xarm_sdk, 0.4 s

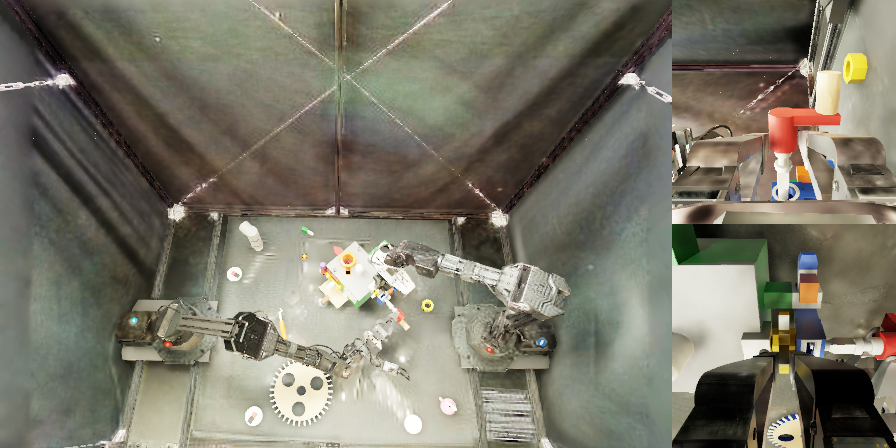R 119 -133 128, -16 18 -97, -74 -68 0, 7. L 43 -181 101, 68 -74 0, 0 0 -100, 21. Camera -223 0 1250, 44 0 -90, 2 -100 1
right.set_servo_cartesian([118.6, -133.4, 127.7, -179.8, 14.2, -47.3])
right.set_gripper_position(110)
left.set_servo_cartesian([42.9, -181.0, 101.5, -89.8, 0.0, -137.4])
left.set_gripper_position(317)

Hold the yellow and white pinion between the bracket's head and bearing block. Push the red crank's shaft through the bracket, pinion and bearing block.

right.set_servo_cartesian([118.6, -133.4, 127.5, -179.8, 14.2, -47.3])
right.set_gripper_position(0)
left.set_servo_cartesian([49.6, -176.4, 101.1, -89.8, 0.2, -137.0])
left.set_gripper_position(0)
